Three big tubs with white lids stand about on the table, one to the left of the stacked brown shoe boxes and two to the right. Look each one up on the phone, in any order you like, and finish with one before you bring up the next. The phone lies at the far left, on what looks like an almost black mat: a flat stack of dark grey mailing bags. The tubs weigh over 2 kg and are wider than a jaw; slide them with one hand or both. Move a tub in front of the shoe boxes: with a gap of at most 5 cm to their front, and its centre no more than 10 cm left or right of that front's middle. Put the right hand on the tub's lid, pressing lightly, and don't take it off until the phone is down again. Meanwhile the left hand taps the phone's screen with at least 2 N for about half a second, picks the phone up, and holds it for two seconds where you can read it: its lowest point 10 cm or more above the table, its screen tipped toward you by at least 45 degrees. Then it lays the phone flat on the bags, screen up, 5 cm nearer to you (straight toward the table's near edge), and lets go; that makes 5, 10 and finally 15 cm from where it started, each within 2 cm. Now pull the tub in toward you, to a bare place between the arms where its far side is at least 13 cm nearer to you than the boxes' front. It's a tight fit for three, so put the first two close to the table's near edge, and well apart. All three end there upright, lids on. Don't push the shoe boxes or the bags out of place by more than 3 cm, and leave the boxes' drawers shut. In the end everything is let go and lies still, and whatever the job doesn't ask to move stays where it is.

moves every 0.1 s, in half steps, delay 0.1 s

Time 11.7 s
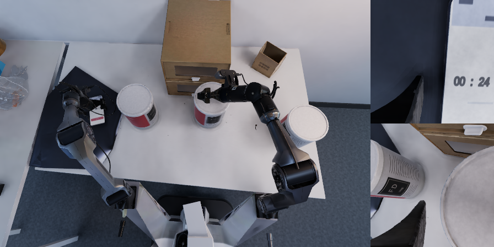C570 R519686348439570537579555527099 L380736357498599511597500525099

R500520494494498498500 L506518498500502500465
R500520494492498498500 L506518496498502498465
R500520494492500498500 L508518496498502498479
R500520492492500498500 L508518494498502498491
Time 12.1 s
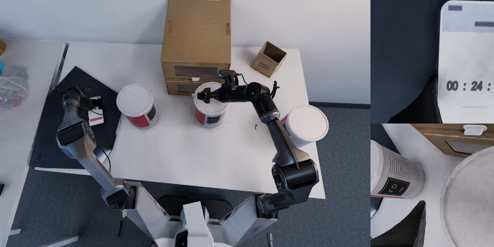C570 R519686348439570537579555527099 L380736357497599512597500524075

R498520494494500498500 L506516494498502498491
R500520494494500498500 L506516494498502498491
R500520494492500498500 L506502494
R500520494492500498500 L506486496
R500520494492500498500 L508458496502502500490
R500520494494498498500 L508430496506502502490
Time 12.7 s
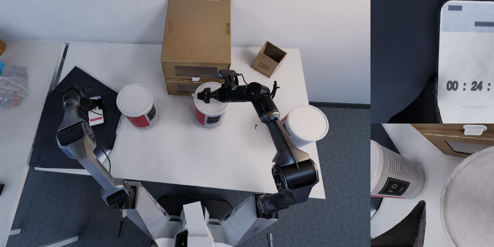C570 R519686348439570537579555527099 L380736357497599512597500524075

R500520494494498498500 L512396497520502507490
R500520494492500498500 L512366505537502514490
R500520492492500498500 L515352509551500521490
R500520492492500498500 L517346513562500524490
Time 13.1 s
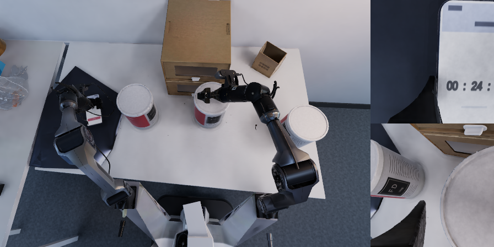C570 R519686348439570537579555527099 L382724354494598519597501524075

R500520494494500498500 L519344515566500526490
R500520494492500498500 L519342515566500526490
R500520494492500498500 L517340515566500526490
R500520494492500498500 L517338513568500526490
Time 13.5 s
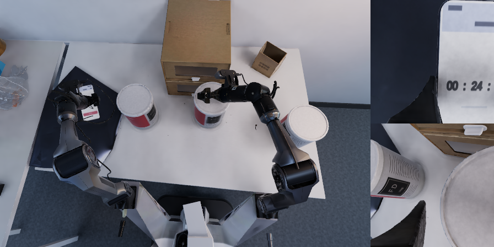C570 R519686348439570537579555527099 L386704354483587546597506525075

R500520494492500498500 L519336511568500526490
R500520494492500498500 L519334509568500526490
R500520494494500498500 L518330507568500526490
R500520494492500498500 L520328503570500526490
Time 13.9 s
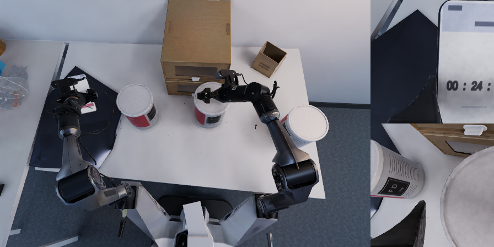C570 R519686348439570537579555527099 L389685355473566570596510527075

R500520494492498498500 L514368503553500519490
R500520494492500498500 L506410502535500512490
R500520494494500498500 L502442502520500507490
R500518494494500498500 L502454500514500505490
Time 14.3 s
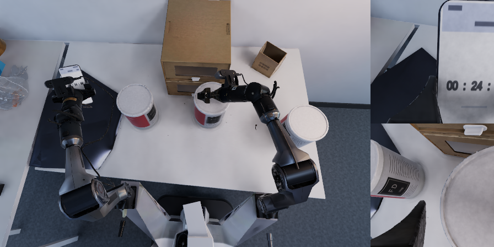C570 R519686348439570537579555527099 L391672355469548582595512529075

R500520494492500498500 L500452500514500505490
R500520494492500498500 L500452500514500505490
R500520494492500498500 L500456502514498505490
R500520494492500498500 L498466502510498503490
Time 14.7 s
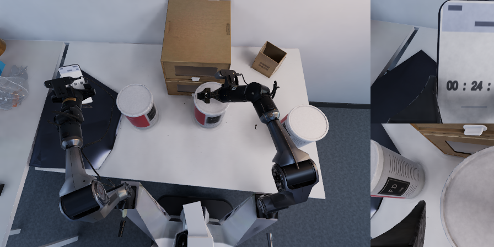C570 R519686348439570537579555527099 L391669355469546583595513528075

R500520494494498498500 L498478502506498502490
R500520494494500498500 L500490502
R500520494492500498500
R500520494492500498500
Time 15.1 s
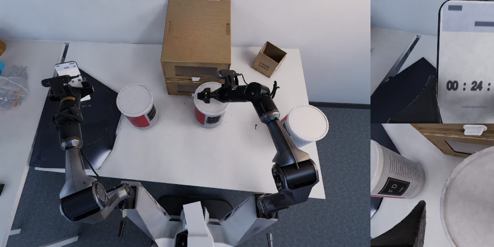C570 R519686348439570537579555527099 L391666355468542585595513530075

R500520494492500498500
R500520494492500498500
R500520494494500498500
R500520494494500498500
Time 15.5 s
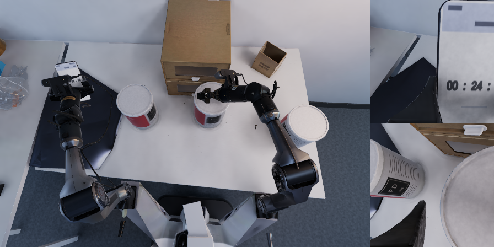C570 R519686348439570537579555527099 L391666355468542585595513530075

R500520494492500498500
R500520494492500498500
R500520494492500498500
R500520494494498498500
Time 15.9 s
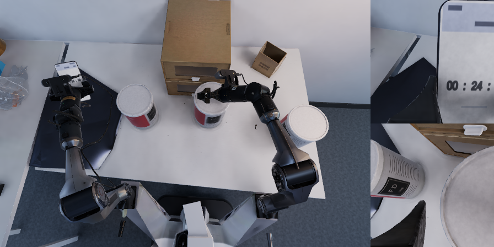C570 R519686348439570537579555527099 L391666355468542585595513530075

R500520494494498498500
R500520494492500498500
R500520492492500498500
R500520492492500498500
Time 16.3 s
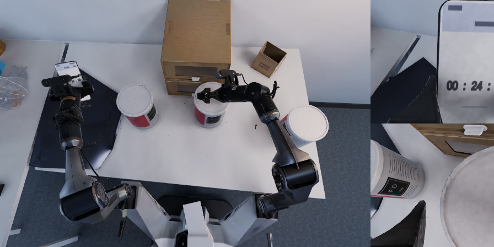C570 R519686348439570537579555527099 L391666355468542585595513530075

R500520494492500498500
R500520494492500498500
R500520494494500498500
R500520494494500498500
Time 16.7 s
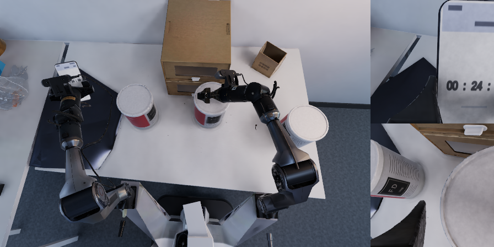C570 R519686348439570537579555527099 L391666355468542585595513530075

R500520494492500498500
R500520494492500498500
R500520494492500498500 L494526494490500495490
R500520494492500498500 L489552491477500491490
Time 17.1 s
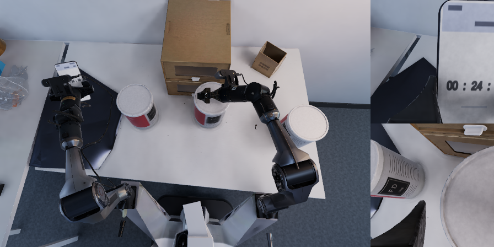C570 R519686348439570537579555527099 L391666355468543584595513530075

R500520494494500498500 L483592483461502484490
R500520494494500498500 L477622479449500479490
R500520494492500498500 L475638475442500475490
R500520494492500498500 L476640471440500473490
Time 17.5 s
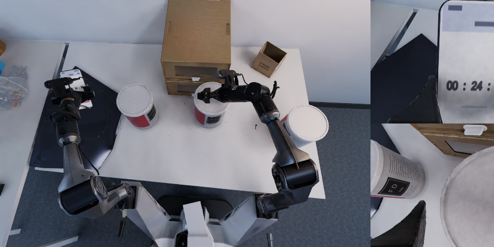C570 R519686348439570537579555527099 L389679353472561574596511527075

R500520494492500498500 L476638469440500473490
R500520494492500498500 L476636467440500473490
R500520494492500498500 L478636467440500475490
R500520494494500498500 L476636463440502475490
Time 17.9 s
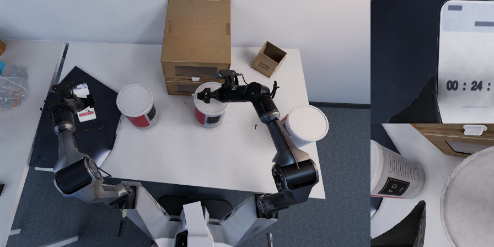C570 R519686348439570537579555527099 L385700349482585550597505525075

R500520494492500498500 L478634461441502477490
R500520494492500498500 L480630461443500477490
R500520494492500498500 L486616465455500481490
R500520494492500498500 L490602469465500484490
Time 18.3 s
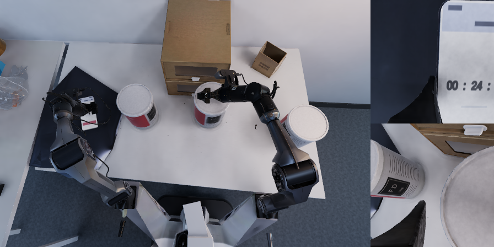C570 R519686348439570537579555527099 L381721346493597523597502523075

R500520494492500498500 L496582474477500489490
R500520494492500498500 L501566480488500493490
R500520494492500498500 L503552484492500496490
R500520494492500498500 L503548484494500496490
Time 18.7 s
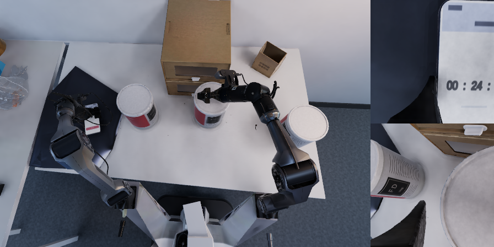C570 R519686348439570537579555527099 L379732344497599514597500523075

R500520494494500498500 L505538482494500496490
R500520494492500498500 L507526482494500496490
R500520494492500498500 L507518482494500496526
R500520494492500498500 L507516482494500496526
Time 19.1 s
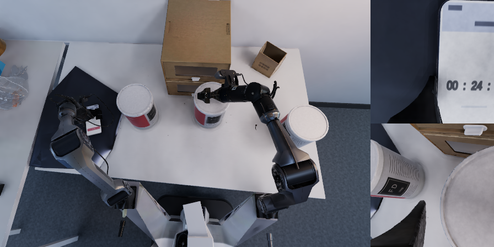C570 R519686348439570537579555527099 L379736345497599514597500524079

R500520494492500498500 L507516482494502494517
R500520494492500498500 L509516479492502494500
R500520494492500498500 L507516480492500494500
R500520494492498498500 L507512484494500496500
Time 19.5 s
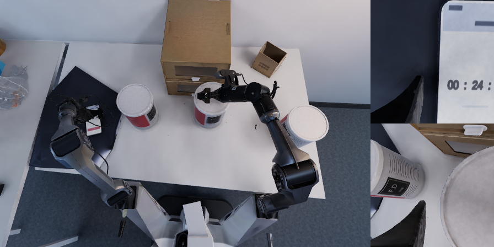C570 R519686348439570537579555527099 L379736344496599514597500523099

R500520494492500498500 L507512486494500496500
R500520494494500498500 L505498488496500496500
R500518494494500498500 L504484492
R500520494492498498500 L504458494
R500520494492500498500 L502432498
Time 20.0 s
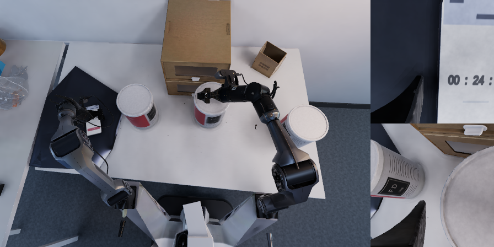C570 R519686348439570537579555527099 L379736343498599511597499523099

R500520494492500498500 L498408506
R500520494494500498500 L494398508504500504500
R500520494494500498500 L494424508504500504500
R500520494492500498500 L496454508
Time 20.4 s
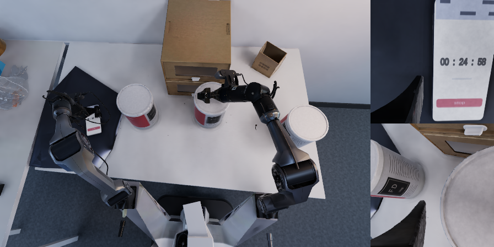C570 R519686348439570537579555527099 L380725342500600510597498522099

R500520494492500498500 L494476508
R500520494492500498500 L493482510504498504500
R500520494492500498500 L493480510506498506500
R500520494492500498500 L493480510506498506500
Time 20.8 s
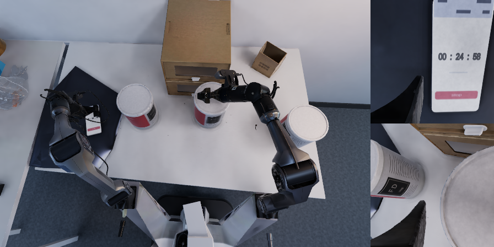C570 R519686348439570537579555527099 L380723341500600509597498522099

R500520494492500498500 L495484510504498504500
R500520494492500498500 L496488508
R500520494492500498500 L498494504
R500520494492500498500
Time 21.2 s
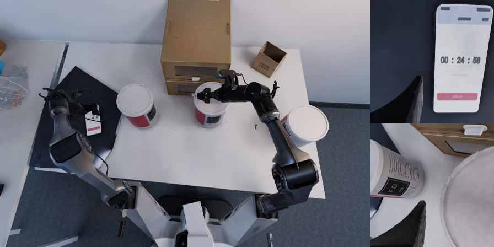C570 R519686348439570537579555527099 L379721343498599511597499524099

R500520494494500498500
R500520494492500498500
R500500496492500498500 L510500499502490494500
R500482498492500498500 L520500499503480488500
R514460503490508501500 L534500500505466478500
R526442506490516503500 L546502499504456468500
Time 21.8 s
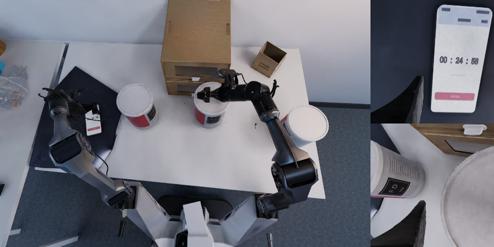C570 R518685348439571535580555525099 L380720343500599512596497529099

R547434511488530507500 L552502499504450462500
R561430518487544511500 L552500499504448460500
R563442516483550515500 L550498499502448460500
R559446513481552519500 L550498501502448460500
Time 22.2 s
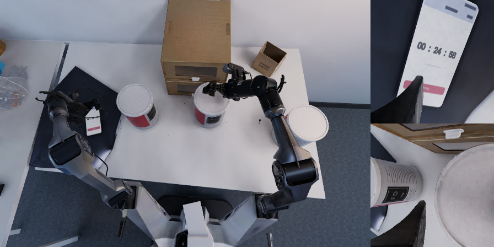C570 R525681349443575535581559504099 L387719344514598517582480553099

R555460509479550521500 L550496501500448460500
R555472509475550521500 L550494503500450460500
R561492508473550522500 L548492503500450460500
R564510506469550524500 L548492503500450460500
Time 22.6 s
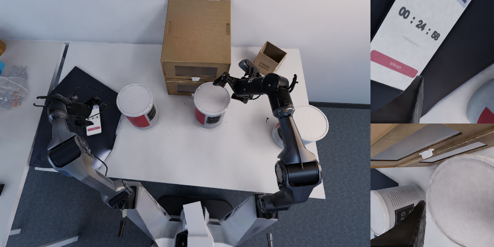C570 R535680351448576539571564471099 L394718344527594523558465573099

R567534508467548524500 L546492503498450458500
R569548510467546522500 L544490505498450458500
R561570512465542524500 L543488508498450458500
R555584515463540524500 L543486510498450458500
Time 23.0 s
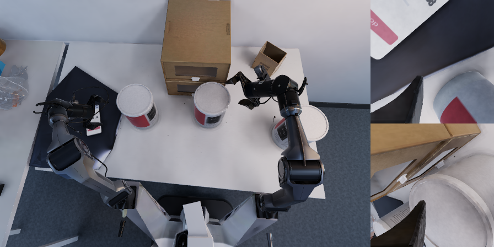C570 R545689352449578536553561441099 L401716345539587531528457586099

R535592518465534526500 L541486510498450458500
R517594523467528526500 L537486512498448458500
R495584524475520523500 L523492509498464472500
R479574523479516521500 L508496508499480484500
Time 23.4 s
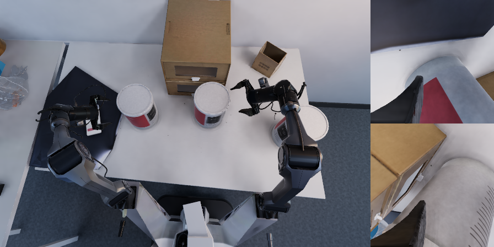C570 R550708352444579525534549420099 L408714345548578540495457590099

R469558522487510519500 L500500504502492494500
R461546520491506515500
R461530516495502512500
R463518514499502510500
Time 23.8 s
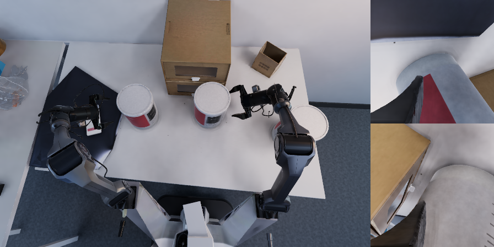C570 R545721353438576518525541412099 L408713346548577542488458590099

R465502510502500506500
R466492506504500504500
R466484502506498504500
R466482500504498504500
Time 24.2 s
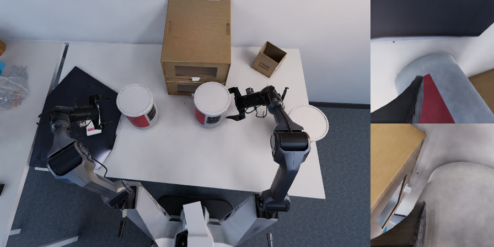C570 R540725353436575515524539411099 L408713346548576543487457590099

R458480496504496504500
R449478491504494504500
R429476480504488504500
R410474465502480504500
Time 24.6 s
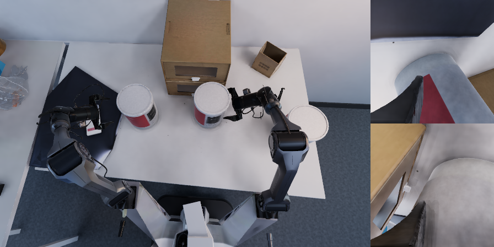C570 R537726353436575516523539411099 L408713346548576544487457589099

R389474448502474506500
R376474437500470506500
R374474431500468506500
R377472427500466508500
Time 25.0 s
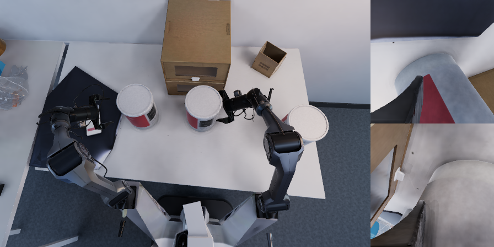C570 R525726349436576512529539413100 L408713346548576543487457589099

R385472425500468506500
R389470424500468506500
R393470422500470506500
R397470418500470506500
